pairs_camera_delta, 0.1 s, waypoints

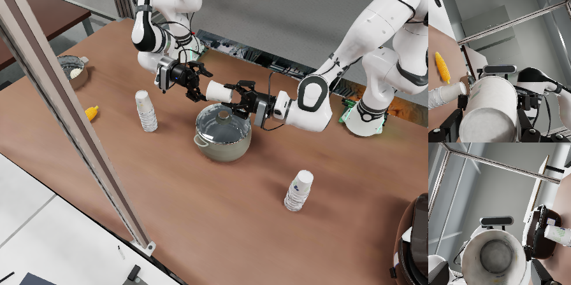R -15 -195 1045, 77 44 -46, -13 81 57, 89. L 39 -171 1030, -93 -29 23, 12 -82 -56, 62. Camera 1090, -1 -61 -80

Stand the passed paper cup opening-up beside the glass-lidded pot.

R: position x=+4 y=+11 z=-9 rotation rx=-0.9 ry=+0.8 rz=+0.7 | L: position x=+0 y=+0 z=-1 rotation rx=+0.2 ry=-0.3 rz=-0.1 grip=-40
